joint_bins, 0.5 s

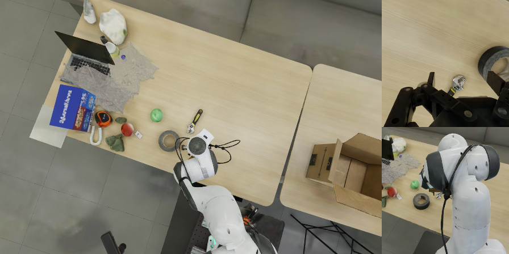R joints 36 19 2 -132 -3 151 16, 413 329 169, 1 -1 -100, -41 91 -1, 89. Camera 383 345 1403, 10 4 -99, 37 -93 0

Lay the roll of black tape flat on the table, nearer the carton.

144 151 128 153 127 126 150 254
